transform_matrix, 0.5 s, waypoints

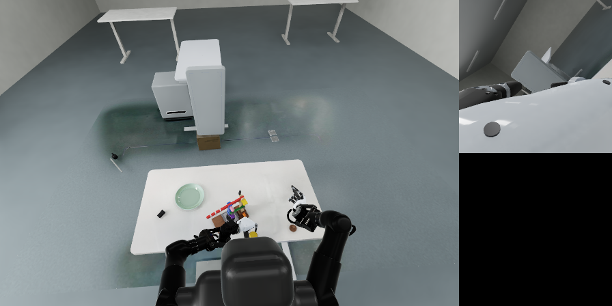R 539 -353 211, 99 5 14, 14 -58 -80, 31, tips -27 116 186, -32 170 207, -38 125 157, -59 130 148, -79 136 140. L 331 -98 53, -37 -39 -84, 78 -62 -5, 43, tips 9 109 197, 11 185 203, 23 127 151, 45 133 146, 66 138 140. Camera -45 34 1238, 65 -2 -76, -5 -100 -2
right matrix: -0.044 0.142 0.989 0.539 -0.813 -0.581 0.047 -0.353 0.581 -0.802 0.141 0.211; gripper: 0.031; thumb: -0.027 0.116 0.186; index: -0.032 0.170 0.207; middle: -0.038 0.125 0.157; ring: -0.059 0.130 0.148; little: -0.079 0.136 0.140
left matrix: 0.500 0.784 -0.367 0.331 0.681 -0.618 -0.392 -0.098 -0.534 -0.054 -0.844 0.053; gripper: 0.043; thumb: 0.009 0.109 0.197; index: 0.011 0.185 0.203; middle: 0.023 0.127 0.151; ring: 0.045 0.133 0.146; little: 0.066 0.138 0.140

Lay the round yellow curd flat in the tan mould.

right matrix: -0.044 0.143 0.989 0.539 -0.813 -0.581 0.048 -0.353 0.581 -0.801 0.142 0.211; gripper: 0.034
left matrix: 0.502 0.785 -0.364 0.332 0.682 -0.618 -0.391 -0.097 -0.532 -0.052 -0.845 0.045; gripper: 0.000
